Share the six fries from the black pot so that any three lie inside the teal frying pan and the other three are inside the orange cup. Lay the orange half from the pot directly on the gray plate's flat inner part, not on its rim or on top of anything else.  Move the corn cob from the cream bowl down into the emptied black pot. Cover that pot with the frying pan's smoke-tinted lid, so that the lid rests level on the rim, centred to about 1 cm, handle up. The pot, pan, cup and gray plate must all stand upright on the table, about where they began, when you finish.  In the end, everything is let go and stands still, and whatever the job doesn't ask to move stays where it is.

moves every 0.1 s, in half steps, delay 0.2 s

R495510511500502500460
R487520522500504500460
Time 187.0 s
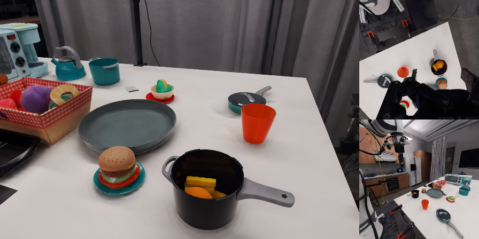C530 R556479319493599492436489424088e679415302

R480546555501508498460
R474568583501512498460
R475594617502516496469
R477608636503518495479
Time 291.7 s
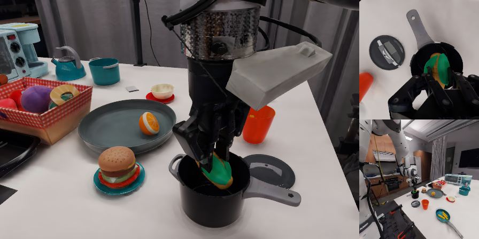C530 R510565320502600499424501435033e589416328

R501556503
R501530503
R499510502502500505490
R496498500502500505490
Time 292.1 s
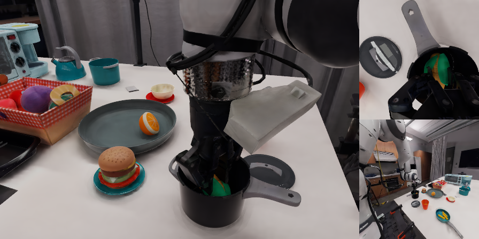C530 R511576320503600499424501436033e582422329

R494492499504500506490
R496492500502500505514
R496492500502500505514
R496492500502500505514
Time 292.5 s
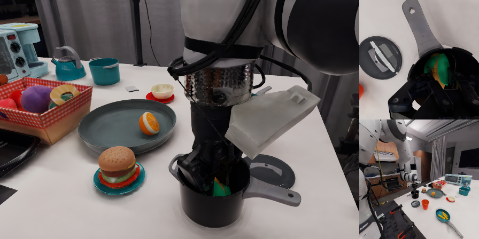C530 R511577321503600499424502435033e582423329

R497492501502500505508
R500494500
hold
R504496502
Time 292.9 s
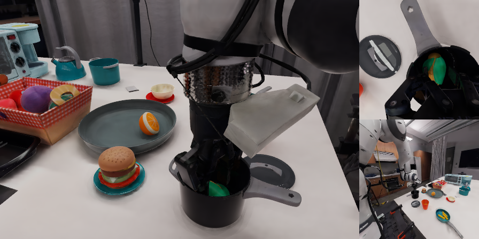C530 R510577321502600499424501435047e582423328

R506498501
R506496501
R506496501
R504496500
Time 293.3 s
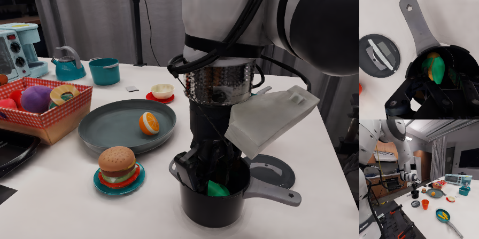C530 R510577321501600500424500435047e582423328

R503482499
R500468500
R500434500
R503402499
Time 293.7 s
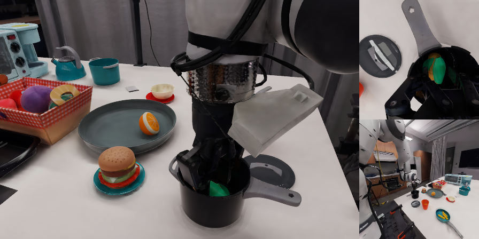C530 R510576321500600500424500435047e583421327

R536390518500486496500
R566390537498472495500
R602424564498452495500
R625458585498440495500
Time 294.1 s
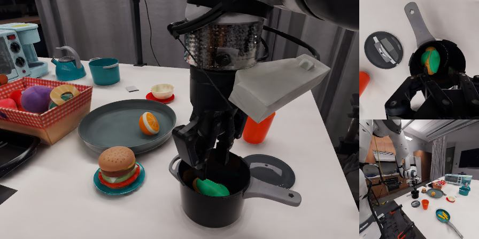C530 R510564322498600501425499434047e591416327

R618504581496442494500
R597536571496446496500
R570554548496456498487
R552562535496462500487
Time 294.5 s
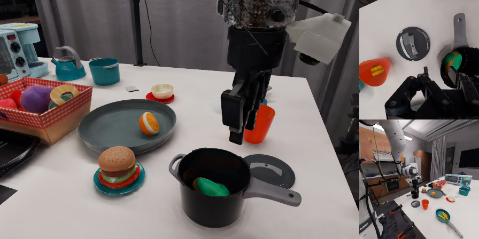C530 R525558334500600502444501417047e603408329

R539554524496472500490
R535548520498478499500
R519532516498484499500
R506520510498488499500
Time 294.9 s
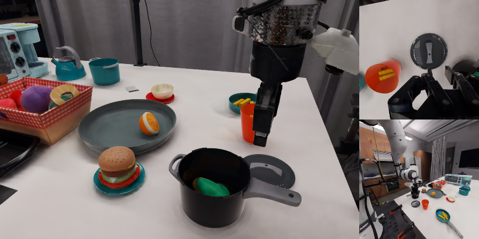C530 R535565339500600501457501410034e603409331

R496512507497490501500
R492510507497492501500
R492510507497492501500
R492510507498494499500
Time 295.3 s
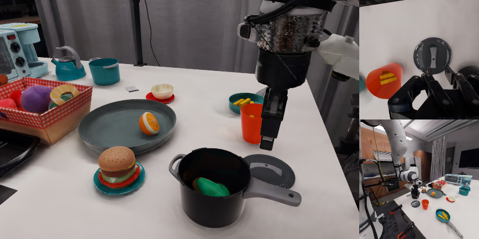C530 R537567340501600501460501408034e602409332

R491510504
R491508500
R489504499
R490502497
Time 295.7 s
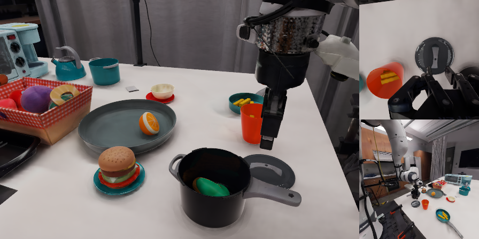C530 R538568341501600500462501408034e602409333

R494500499
hold
hold
hold
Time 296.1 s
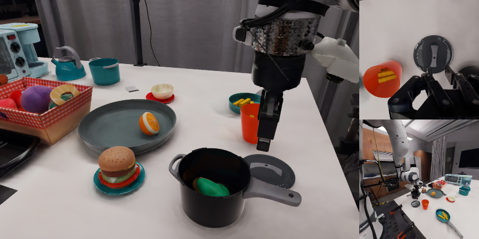C530 R536569341500600500463500407034e600410334

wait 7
R503512499
R502526496500502500500
R507546495500504500500
R509562491500508500500
R506566492501508503500
R504564491501506503500
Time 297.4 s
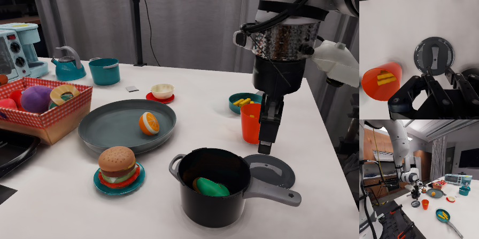C530 R537571341502600500463500407034e598411334

R501552494
R497540496
R495530497
R494524499502504505500
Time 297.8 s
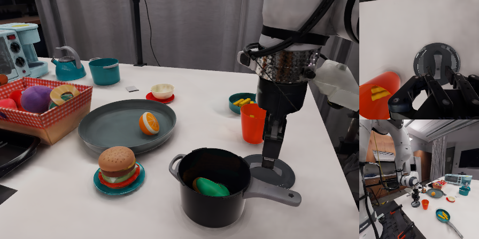C530 R540579340503600500462501408034e592415336

R492516498502504505500
R492512498
R492508498
R490506497
